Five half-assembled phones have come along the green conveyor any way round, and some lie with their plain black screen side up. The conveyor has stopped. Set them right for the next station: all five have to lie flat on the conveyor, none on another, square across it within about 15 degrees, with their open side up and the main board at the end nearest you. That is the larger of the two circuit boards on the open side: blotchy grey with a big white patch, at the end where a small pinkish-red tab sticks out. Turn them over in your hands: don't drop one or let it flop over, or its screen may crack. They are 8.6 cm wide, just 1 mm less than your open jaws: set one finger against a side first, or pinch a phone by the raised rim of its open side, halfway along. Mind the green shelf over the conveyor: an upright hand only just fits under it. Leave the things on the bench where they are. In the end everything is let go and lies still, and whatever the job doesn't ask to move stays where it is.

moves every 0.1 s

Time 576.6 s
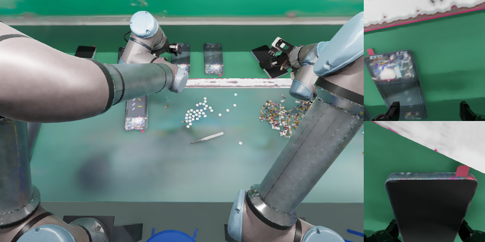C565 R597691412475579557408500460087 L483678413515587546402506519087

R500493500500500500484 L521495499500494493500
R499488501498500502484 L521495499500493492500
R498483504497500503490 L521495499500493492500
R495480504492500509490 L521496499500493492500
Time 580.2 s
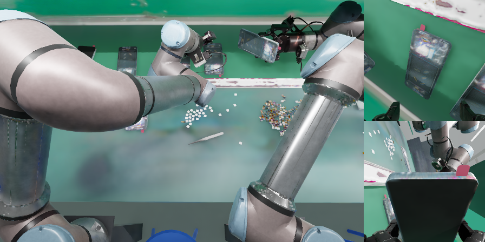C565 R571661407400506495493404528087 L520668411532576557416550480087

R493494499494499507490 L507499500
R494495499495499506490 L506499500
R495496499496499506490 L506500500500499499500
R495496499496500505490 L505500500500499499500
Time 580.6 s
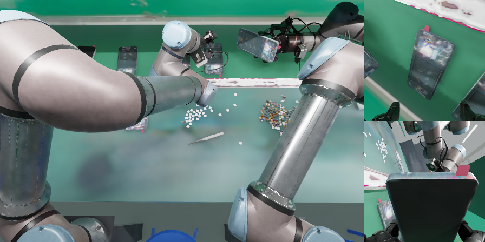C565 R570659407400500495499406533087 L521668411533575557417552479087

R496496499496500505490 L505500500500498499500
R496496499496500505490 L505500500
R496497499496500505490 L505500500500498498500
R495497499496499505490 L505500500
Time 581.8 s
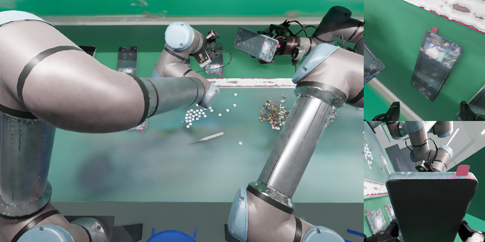C565 R568657406401488496509409541087 L524667411533574558420555476087

R498499500
hold
hold
hold
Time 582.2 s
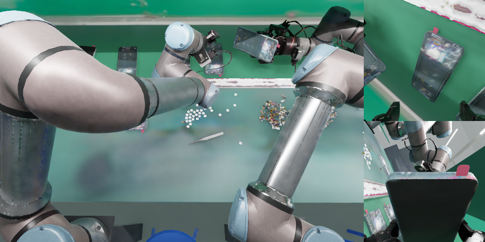C565 R568657406401488496510409541087 L524667411534574558420555476087

hold
L503499500500499499500
L512497501500495497500
L524494503500490492500
L539490504501484487500
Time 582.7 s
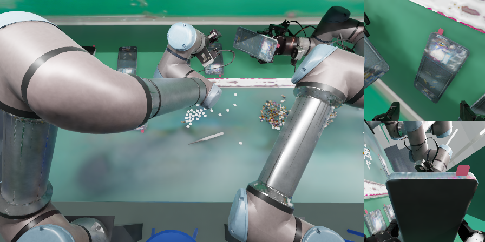C565 R567657406401488495510409541087 L527667411534573559422557474087

L552487504501479481500
L564484502501475476500
L571481499501473472500
L575480496501473469500
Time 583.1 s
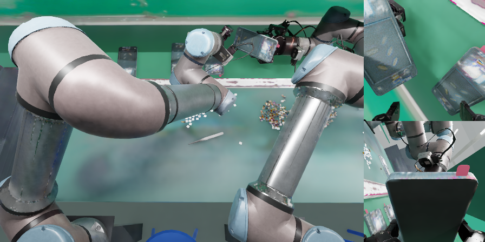C565 R567657406401488495509409541087 L541663412534566566440570461087

L573480493500474468500
L568481490500476469500
L557484490500480473500
L543487491500485479500
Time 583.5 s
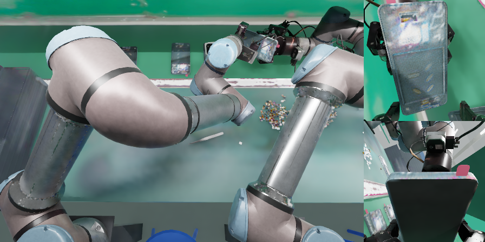C565 R567657406401488495509409541087 L557659410536557574468582452087

L528492493500490486500
L516495496500494492500
L508497498500497496500
L503499499
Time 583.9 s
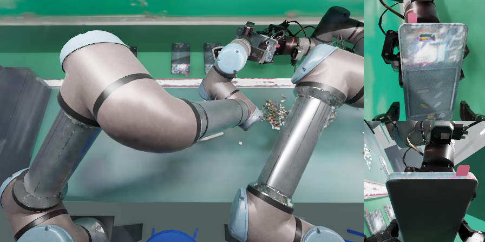C565 R567657406401488495509409541087 L563657409536554576479584450087

hold
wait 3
L501501501
L503503502500500501500
L506504504
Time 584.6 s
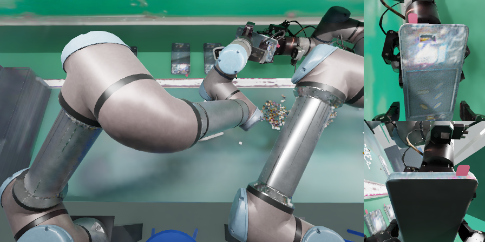C565 R567657406401488495509409541087 L563657409536554576480584450087

L508504506
L507504505
L507504505
L506504505
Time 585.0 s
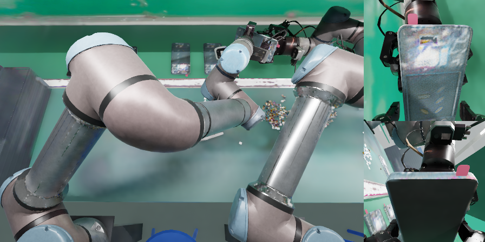C565 R567657406401488495509409541087 L565658410536554576480584450087

L504506503
L503507501
L502507500
L501506499
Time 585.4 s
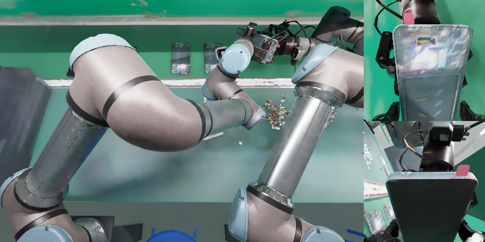C565 R567657406401488495509409541087 L566660411536554576479584450087

L501505498
L500505498
L500505498501499499500
L500505499502499498500
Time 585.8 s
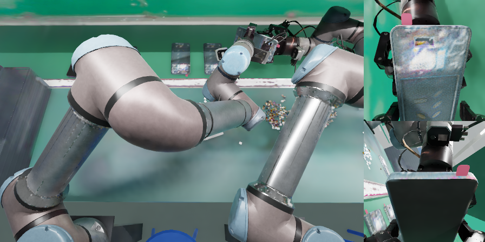C565 R567657406401488495509409541087 L566660410536553577480585451087

L501505499503499497500
L501506500504498496500
L501506500505498495500
L502506500505498495500
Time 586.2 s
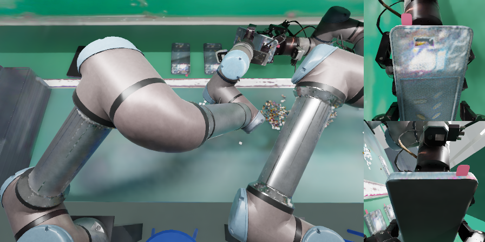C565 R567657406401488495509409541087 L566660411536549579484587453087

L502505501505498495500
L502504501505499496500
L502503501504499497500
L502501502503499497500
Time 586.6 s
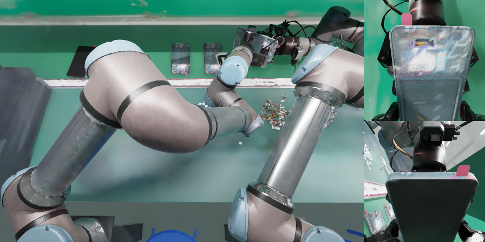C565 R567657406401488495509409541087 L567661411537544582488590457087

L502499503503499497500
L501499502
L501499502
hold
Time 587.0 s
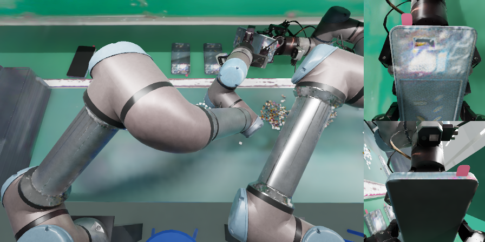C565 R567657406401488495509409541087 L567661412537542583490591459087

hold
hold
hold
hold
L500500500500500500482
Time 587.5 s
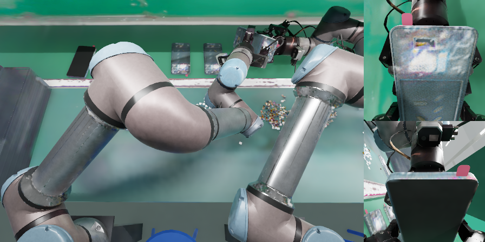C565 R567657406401488495509409541087 L567660412537541583491591459087

L500500500500500500482
L500500500500500500482
hold
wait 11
R500500500500500500514
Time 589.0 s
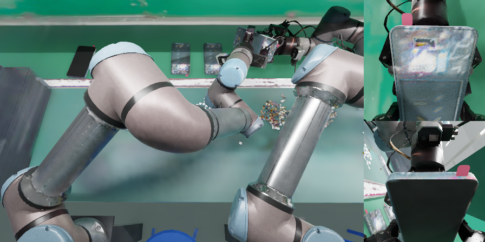C565 R567657406401488495509409541087 L567660412537541583491591459087

R500501499
R500502499
R500503499
R501503499502499498500
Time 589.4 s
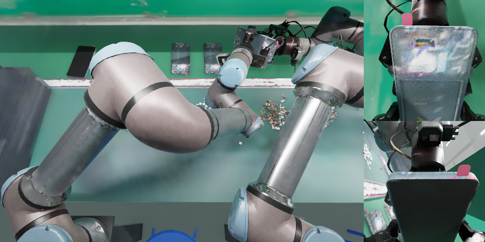C565 R567658406401488495509409541088 L567661412538541583491591459087

R501502501503499496500
R502502501505498495500
R502502502506497493500
R503502502507497493500
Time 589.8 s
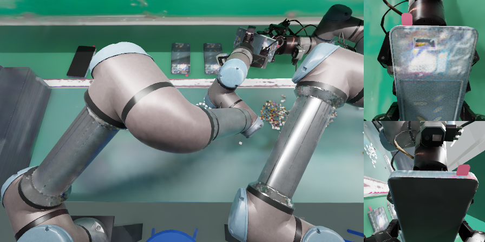C565 R568658406401492493505407538088 L567661411538542583490591459087

R503502502507497492500
R503501503507497492500
R502500503507498493500
R503498504505498495500
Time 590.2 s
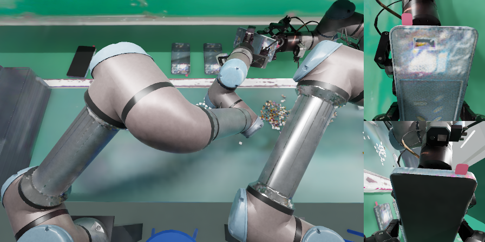C565 R569658407400499491498405532088 L567661412537541583490591459087

R503496506504499496500
R506497508 L498498499
R509498510 L498497497
R511501512 L495496494
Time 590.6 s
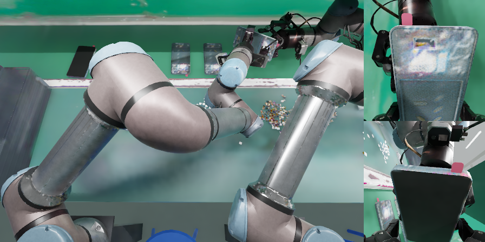C565 R570657408401502490496404529088 L567660412537541583491591459087

R513505512 L492497491
R515506512501501498500 L492502495498504506490
R515507511503501496500 L492508498497507511490
R516508508506501493500 L495514503496512517490
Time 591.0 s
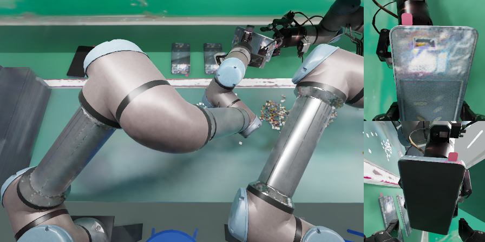C565 R573659411401503490494404528088 L565660411538543582487590459087

R517508506509501490500 L496519507495515522490
R518507504511502488500 L498521508494517525490
R518504502513502487500 L500521510494519526490
R518504500513502486500 L501521510494519527490
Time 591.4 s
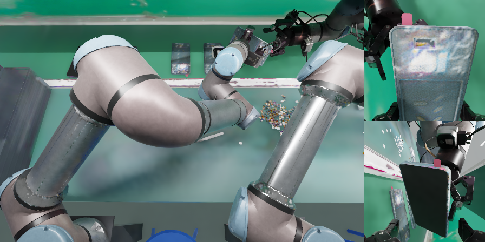C565 R577661412401512491487403521088 L564664413538552576468585458087

R518504498513502486500 L501522510494520528490
R518503496513502486500 L502522510494520528490
R518503495513502486500 L502522509493520528490
R518502494513502486500 L502523509493519528490
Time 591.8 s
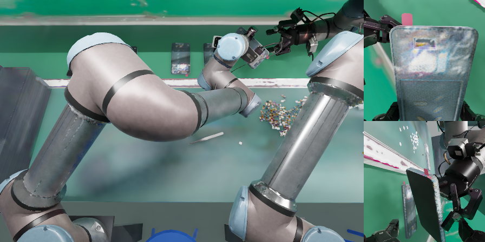C565 R582662411403525495474404509088 L564668416536566566440571462087

R518502494513502486500 L501525508493519528490
R518502493513502486500 L501527508493519529490
R517502493513502486500 L501526508493519529490
R517502492513502486500 L501526508493520529490
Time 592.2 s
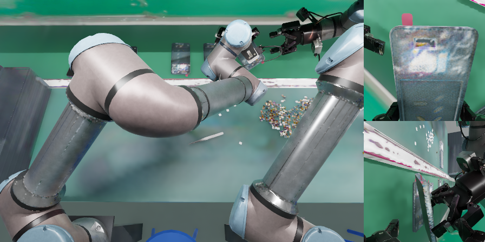C565 R586663410407537500463407499088 L565674418529577557420552470087

R517502492513502486500 L501526507493519528490
R513501494510502490500 L500521505494515522490
R509500496507501493500 L500521504495514521490
R505500498504501496500 L500520504495514520490
